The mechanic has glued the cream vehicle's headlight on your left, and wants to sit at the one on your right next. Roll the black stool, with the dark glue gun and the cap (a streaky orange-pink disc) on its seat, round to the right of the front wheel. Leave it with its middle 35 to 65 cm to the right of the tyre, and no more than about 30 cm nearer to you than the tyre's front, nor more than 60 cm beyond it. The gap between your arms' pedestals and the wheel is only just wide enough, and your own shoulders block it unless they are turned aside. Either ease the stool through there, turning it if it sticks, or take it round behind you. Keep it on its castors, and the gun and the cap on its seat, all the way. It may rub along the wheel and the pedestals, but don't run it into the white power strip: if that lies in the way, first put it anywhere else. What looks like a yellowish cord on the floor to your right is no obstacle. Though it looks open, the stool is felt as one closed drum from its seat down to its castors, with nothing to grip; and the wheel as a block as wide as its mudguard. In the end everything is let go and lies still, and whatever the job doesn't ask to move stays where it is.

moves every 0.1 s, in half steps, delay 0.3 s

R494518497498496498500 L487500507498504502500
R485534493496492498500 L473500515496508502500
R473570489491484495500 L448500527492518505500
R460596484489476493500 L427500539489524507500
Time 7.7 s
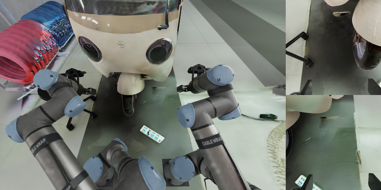C552 R566638367497587549600502502087 L413642366501588548600497502087

R446634477485468491500 L400502552485534509500
R435662470483462490500 L379502562483542512500
R427682467479456488500 L362504571479548512500
R422696463479454488500 L353504576479550512500
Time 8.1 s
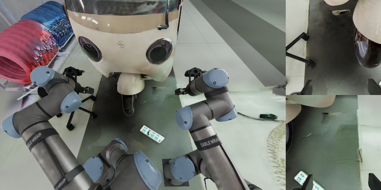C552 R563645366496589546600500507087 L408642369503589545600499496087

R420702461477452486500 L349504579477552512500
R418704462477450486500 L345504579477552514500
R418706462477450486500 L345506579477552514500
R418706460477450486500 L345506579477552514500
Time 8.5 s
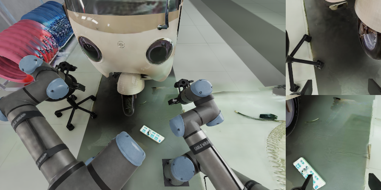C552 R555666362493592538597497524087 L393643377506593537597503477087

R420708459477450486500 L345506581477552514500
R420708459477450486500 L345506581477552514500
R420708459477452486500 L345506581477554514500
R422706459477452486500 L345506581477554512500
